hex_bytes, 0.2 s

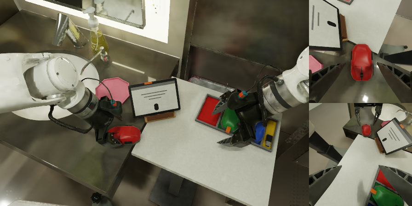R 177 562 304, -58 82 -2, -4 -1 100, 85. L -117 659 341, 40 91 2, 4 1 -100, 85. Camera 705, 0 83 57, 100 0 0

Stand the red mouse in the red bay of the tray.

8008008008008008000007FE7FB843800800800003
